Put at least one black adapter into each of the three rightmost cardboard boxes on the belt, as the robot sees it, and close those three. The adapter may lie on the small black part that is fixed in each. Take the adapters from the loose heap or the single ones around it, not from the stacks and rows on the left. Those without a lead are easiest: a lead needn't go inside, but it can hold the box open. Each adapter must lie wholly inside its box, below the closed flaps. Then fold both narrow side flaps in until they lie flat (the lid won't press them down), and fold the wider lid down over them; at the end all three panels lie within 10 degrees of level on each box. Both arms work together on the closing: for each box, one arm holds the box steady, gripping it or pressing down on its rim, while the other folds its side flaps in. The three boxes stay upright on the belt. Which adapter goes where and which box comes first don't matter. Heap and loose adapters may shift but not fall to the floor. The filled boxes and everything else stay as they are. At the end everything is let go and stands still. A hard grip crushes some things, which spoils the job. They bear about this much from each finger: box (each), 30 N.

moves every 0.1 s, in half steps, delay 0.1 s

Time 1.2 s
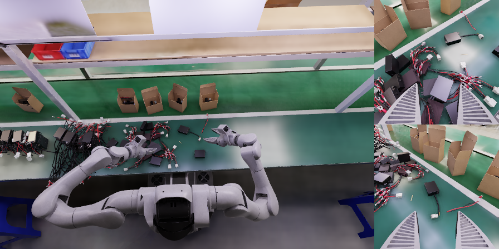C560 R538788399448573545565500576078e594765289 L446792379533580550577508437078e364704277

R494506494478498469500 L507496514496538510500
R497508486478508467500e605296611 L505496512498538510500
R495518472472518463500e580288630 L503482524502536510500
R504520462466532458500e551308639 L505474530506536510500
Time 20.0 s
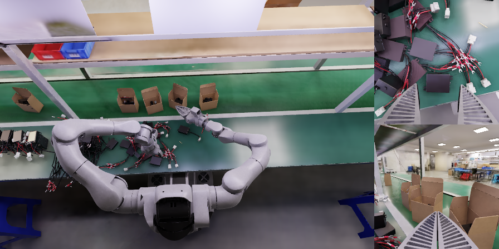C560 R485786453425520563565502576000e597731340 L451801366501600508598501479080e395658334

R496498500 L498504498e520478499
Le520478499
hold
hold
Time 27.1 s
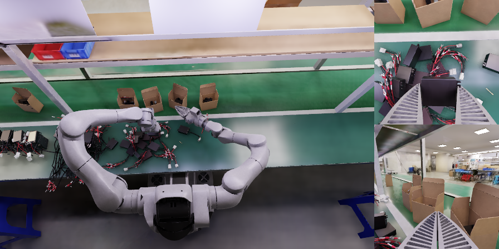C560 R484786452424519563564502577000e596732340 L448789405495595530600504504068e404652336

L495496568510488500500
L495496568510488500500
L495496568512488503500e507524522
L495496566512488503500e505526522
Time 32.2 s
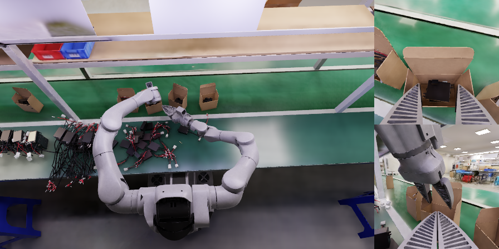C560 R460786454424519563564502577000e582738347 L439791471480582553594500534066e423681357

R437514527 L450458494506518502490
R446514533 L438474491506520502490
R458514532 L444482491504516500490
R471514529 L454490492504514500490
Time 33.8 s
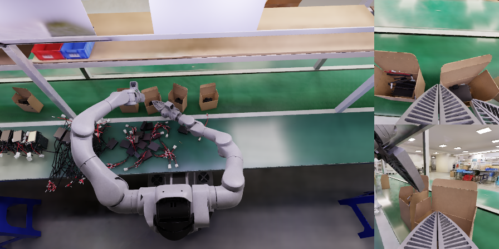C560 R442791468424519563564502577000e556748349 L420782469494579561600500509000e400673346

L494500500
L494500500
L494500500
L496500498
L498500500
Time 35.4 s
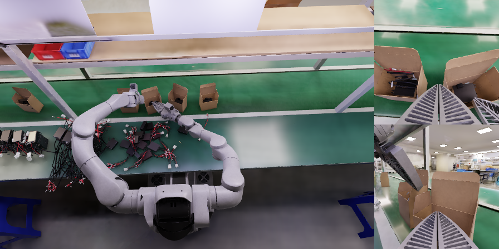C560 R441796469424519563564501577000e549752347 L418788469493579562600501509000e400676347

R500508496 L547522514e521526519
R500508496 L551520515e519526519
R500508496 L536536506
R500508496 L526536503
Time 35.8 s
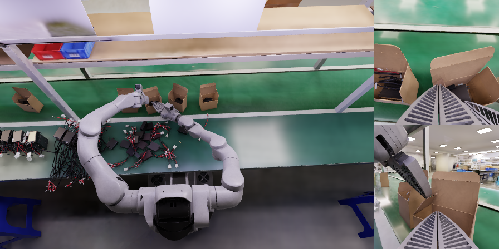C560 R441796469424519563564501577000e549752347 L425793471494578562600501509000e404680351

R500506498 L524532505
R500506498 L532498510
R500508496 L541464514
R500508498 L549450516
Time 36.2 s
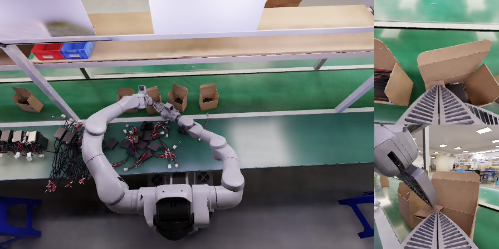C560 R441796469424519563564502577000e549752347 L430795473493579561600501509000e408683353

R500506498 L549446516
R500506498 L555456519e526494507
R502506498 L561464521e532502510
R500506498 L559494515
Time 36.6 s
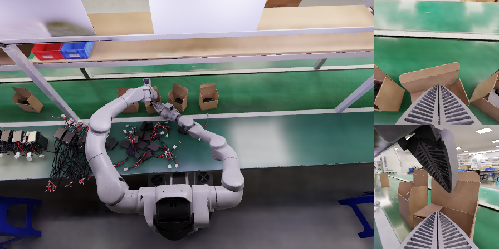C560 R441796469424519563564502577000e549752347 L440784478494578562600501510000e415680355

R500506498 L567502517
R500506498 L573502520
R500506498 L575502520
R502506498 L550522508
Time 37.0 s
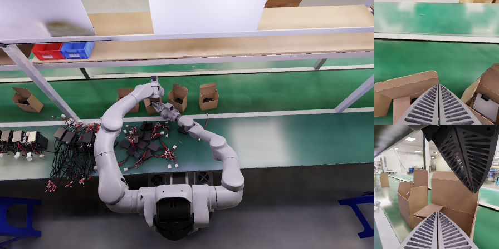C560 R441796469424519563564502577000e549752347 L451783482493578562600501510000e425683358

R502506498 L528540499e510528506
R500506498 L500544494e486526503
R500506498 L485548487
R500506498 L467530484
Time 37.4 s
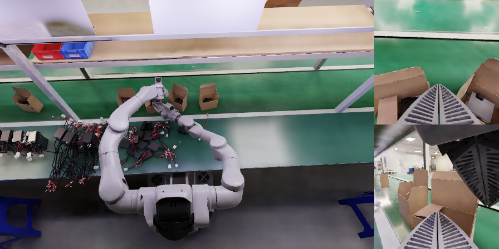C560 R441796469424519563564502577000e549752347 L455789483494578562600501509000e429687359

R500506498 L453518480
R500506498 L455516484
R500506498 L464518490
R500506498 L478524493
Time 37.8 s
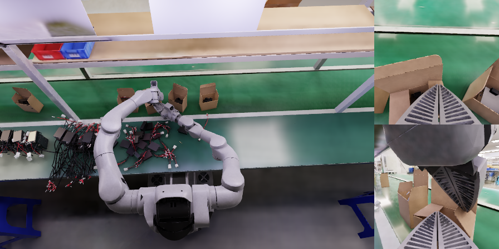C560 R441796469424519563564502577000e549752347 L447793479493579561600501509000e421688358

R500506498 L484530493
R500506498 L488492493
R502506498 L490454494
R502506498 L488432495504494498500e465474486
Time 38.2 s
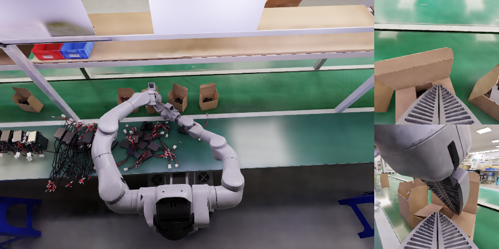C560 R441796469424519563564502577000e549752347 L444795478493579561600501509000e417688357

R500506498 L486430497506488498500e465478486
R500506498 L480442497508482500500
R500506498 L484450499508480500500
R500506498 L490458498506482498500
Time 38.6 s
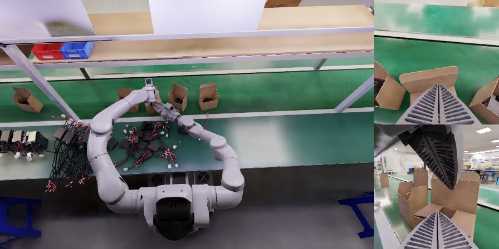C560 R441796468424519563564502577000e549752347 L440782477486576564598502519000e412684355

R500506498 L498474500504490498500
R500506498 L498480500504492498500
R500506498 L496480498504490500500e514476499
R500506498 L498480498502490498500e520470499
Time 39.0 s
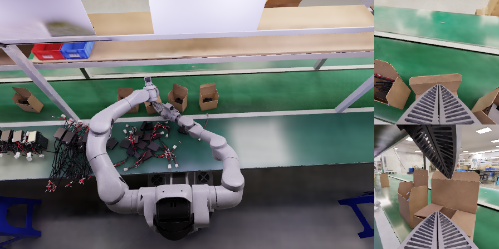C560 R441796468424519563564502577000e549752347 L437777477480574565596502527000e412682355

R500506498 L506468506504494498500
R500506498 L504476504504494500500
R500506498 L500488498502494500500
R500506498 L502492498e516476499
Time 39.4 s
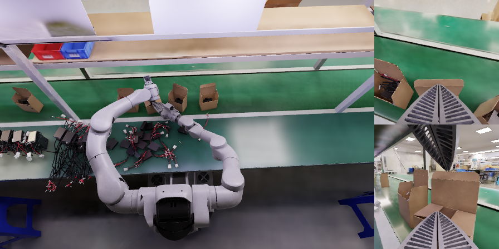C560 R441796468424519563564502577000e549752347 L436773477477572565595501533000e414678354

R500506498 L502490498502496498500e522472497
R500506498 L508474506504496498500
R500506498 L510482502
R500506498 L502496500
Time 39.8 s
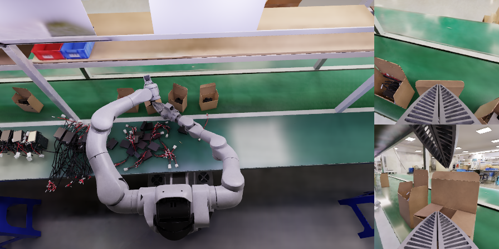C560 R441796468424519563564502577000e549752347 L436771477475572565594501535000e417675354

R500506498 Le510490498
R500506498 L504500498e510490500
R500506498 L508492502
R500506498 L508496500
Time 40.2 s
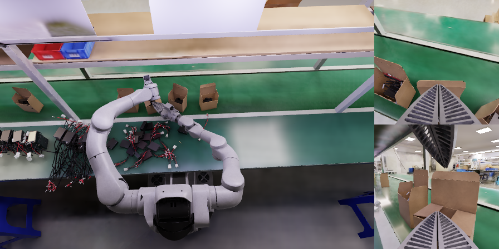C560 R441796468424519563564502577000e549752347 L436771477475572565594501535000e418674354

R500506498
R500506498
R500506498
R500506498
R500506498
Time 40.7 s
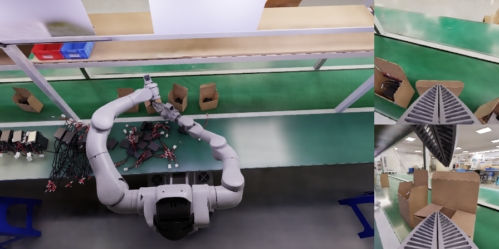C560 R441796468424519563564502577000e550751347 L436771477475572565594500535000e418674354

R500506498
R500506498
R500506498
R500490498 L491500528
R500474498 L479498555
R500476500 L475504563
R504480506 L479508561
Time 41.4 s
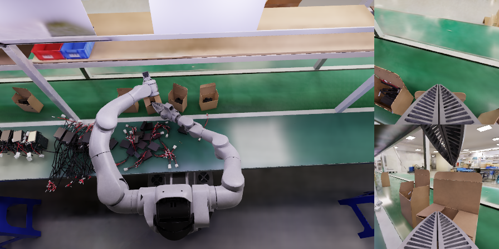C560 R441795467424520562564503577000e553750348 L433770484475571565594500535000e423676356

R519482483 L486532543
R534476462 L493552526
R548470456502504502500 L496566510
R552466461502506502500 L496568502
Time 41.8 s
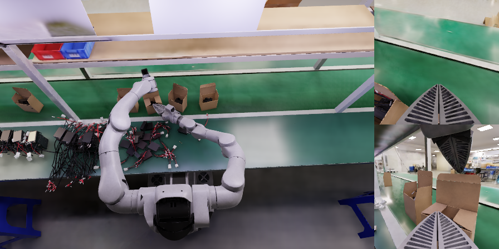C560 R445794461425520563564502577000e563747348 L431776493476572565594499535000e433684359

R556466467504518502500 L505546476
R561468477504530502500e561496475 L514522453
R553474483502534502500e537510474 L513500443
R551490490500538502500 L511494444
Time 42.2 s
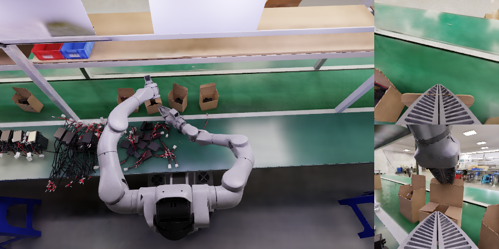C560 R457789455435519574575501566000e577745346 L434784487476572565594500535000e429685359

R542494494500538502500 L513502447
R536490496500536502500 L513512447
R530488497500536502500 L510524454
R528488499502536502500 L510534462
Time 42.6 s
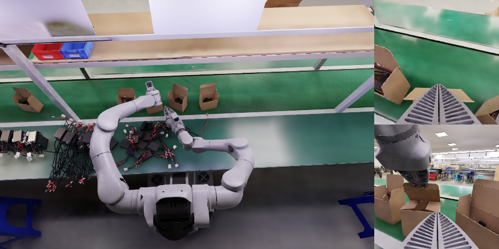C560 R468789454459520589591501541000e576749342 L437786475476572565594500535000e420681357

R526490499502536502500e449548479 L505538472
R528492503500538502500e430606418 L503542476e514506505
R534514502498538500500 L499532488e522498505
R546550494492542500500e367620355 L508510500
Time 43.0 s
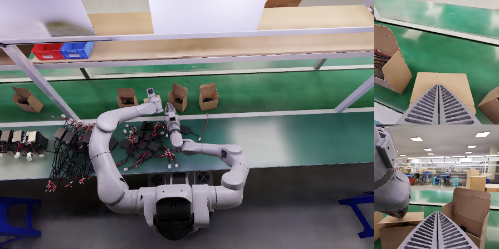C560 R475781457483515598599502516000e564760336 L438794469475572564593501536000e419683357

R540566502488538499500e357570393 L506474500
R521560513490532502500 L500448496
R510532541496520502500 L510436504502506500500
R503514560498510504500e420480506 L519438511502514500500e499450484
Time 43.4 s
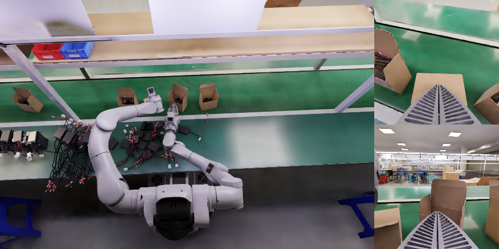C560 R483790460508519598600500491000e540772319 L440789469476572565594500534000e420679356

R506500572e429474513 L531458522502526500500e501462488
R495514562 L542472532504536500500
R498502540 L540488534504536502500
R503484520 L534496534502534502500
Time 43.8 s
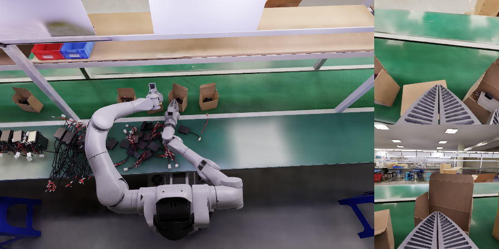C560 R484794472511521597599501489000e528768321 L448782474490571570599499515000e419673354

R504486508e484498491 L536498534502536502500
R504488506e481498489 L536502532502536502500
R496502496 L536504532502536500500e504522508
R504498502 L536506532502536500500e507526510
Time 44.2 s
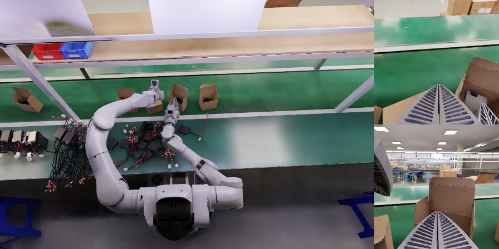C560 R484792473511520597599502488000e525767321 L457781482509569572599499488000e420674355

R504496502 L531510526500532502500
R504496502 L525510521500526502500
R504496502 L521506519500520502500
Re483500487 L510508508500512502500
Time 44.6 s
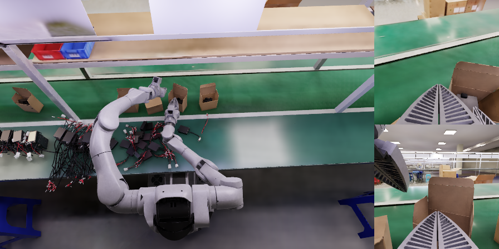C560 R485792474511519597599502488000e525767321 L464781487525568569594499467000e424679357

Re483498487 L508506506500510502500
R492508494 L508506508500512502500
L507506510502510502500
L506508506500508502500
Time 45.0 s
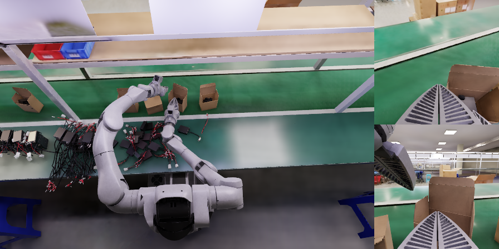C560 R484792473511520597599502488000e523767320 L467781489531568567591500459000e427681358

L506506506500508502500
L504506506500508502500
L504508504500506502500
L504506504500506502500
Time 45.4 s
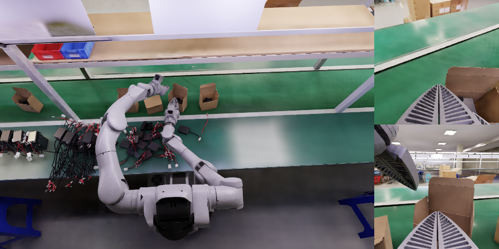C560 R484792474511519597599502488000e523767320 L469781491534567566589500454000e430684359

L502506502
Re490498494 L496508500
Re490498494 L496508498
R496504498 L494506498
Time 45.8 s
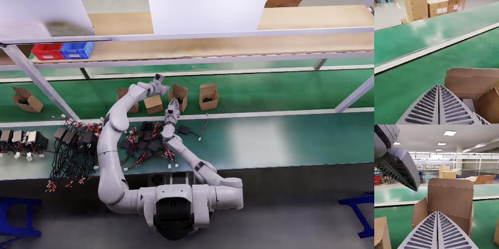C560 R485792474511519597599502488000e522767319 L470781492536567565588500452000e432686359

L494506498
L496506500
L496504500
hold
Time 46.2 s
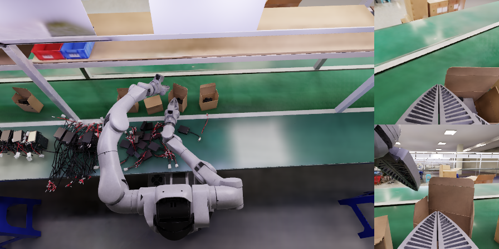C560 R484792474511519597599502488000e522767319 L470782492535568565588500452000e432686359

hold
hold
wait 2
R502516500 L498508500
R504530502 L498516500
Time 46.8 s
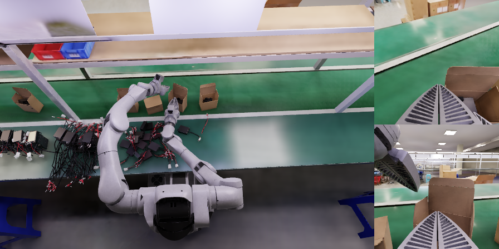C560 R484792474511520597599502488000e521767319 L470782491535568565588500452000e432686359

R504526502 L498520502
R500516504 L500518504
R500512502 L502528502
R500510500 L504538500
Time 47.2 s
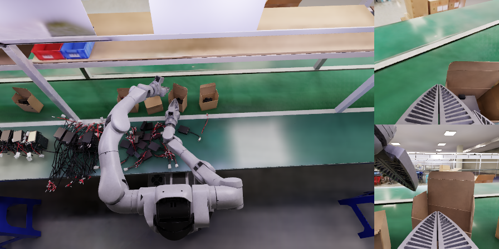C560 R485796474511518598599502488000e520766319 L469786492535568564588500452000e433689360

R500510498 L523532489
R500510498 L541520478
R500510500 L545516476
R500510500 L537512486
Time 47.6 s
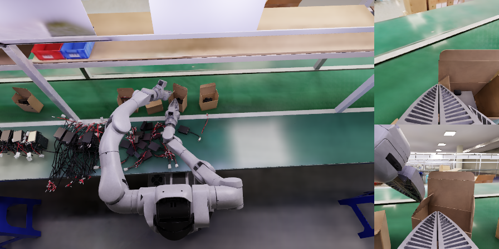C560 R485796474511518598599502488000e520766319 L474793488535568564587501451000e433691360

R500510498 L526518491
R500510498 L520524493e494518502
R500510498 L529496487494500502500e506496500
R500510498 L529474479486500507500
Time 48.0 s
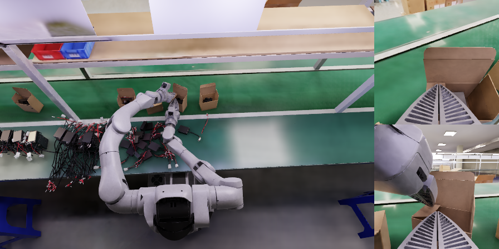C560 R485796474511518598599502488000e520766320 L480796486535568564587501451000e433691360

R500510498 L539446482486500507500
R500510498 L547438482488500505500
R500510498 L551450478490500506500
R500510498 L557460475492500504500
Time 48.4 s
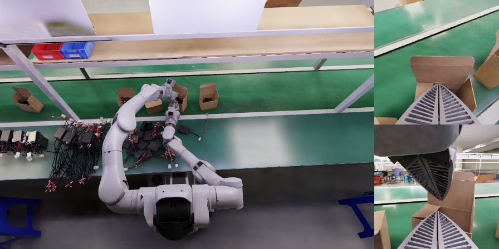C560 R485796474511518598599502488000e520766320 L486788482531576557587501452000e440685359

R500510498 L562474471
R500510498 L563484471
R500510498 L564492469
R500510498 L564492469
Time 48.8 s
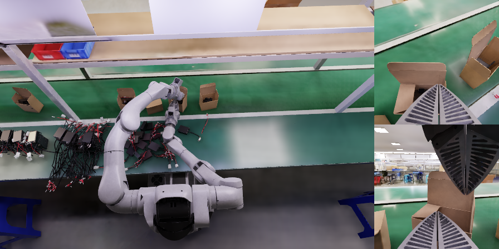C560 R485796474511518598599502488000e520766320 L497784475529579554588501452000e445681358

R500510498 L543510482e494508504
R500510498 L520528493e496524506
R500510498 L488548501
R500510498 L484540509
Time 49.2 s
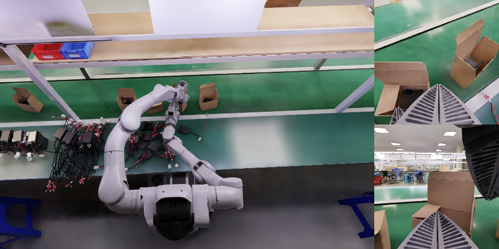C560 R485796474511518598599502488000e520766320 L504787472530578554587500451000e445682358

R500510498 L471524519
R500510498 L459514524
R500510498 L461514524
R500510498 L467522518
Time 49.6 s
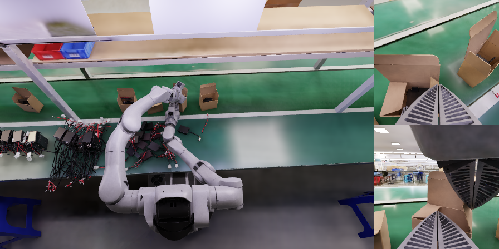C560 R485796474511518598599502488000e520766320 L498792476530578555587500451000e445687359

R500510498 L479528511
R500510498 L486530507
R500510498 L490492507
R500510498 L490452507
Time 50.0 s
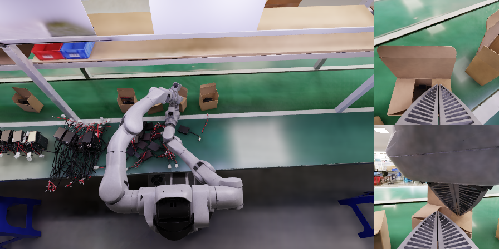C560 R485796474511518598599502488000e520766320 L494797478530578554587500451000e445690359

R500510498 L487430513506496498500e446460499
R500510498 L487426515512494495500e420458500
R500510498 L471444513514490493500
R500510498 L479446515517488489500
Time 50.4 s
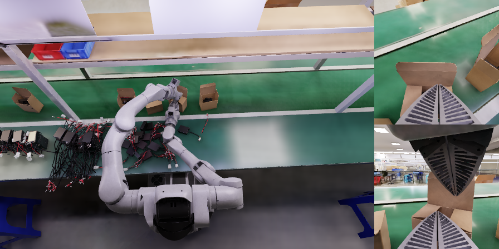C560 R485796474511518598599502488000e520766320 L491785480530575559589502454000e436684359

R500510498 L487452513517490489500
R500510498 L492472508510494494500
R500510498 L494476508508494494500
R500510498 L496474508508494494500
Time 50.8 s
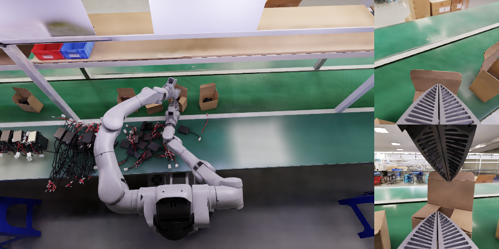C560 R485796474511518598599502488000e520766320 L489778482529568568591502459000e425681358

R500510498 L494476508508494494500
R500510498 L496478508506496494500
R500510498 L498480506506496496500
R500510498 L496482506506496496500
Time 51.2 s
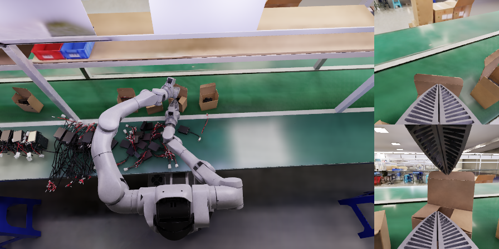C560 R485796474511518598599502488000e520766320 L488774483529564572592501462000e421681357

R500510498 L498484506504496496500e482508497
R500510498 L496484508504496496500
R500510498 L494496502502498498500
R500510498 L494496502
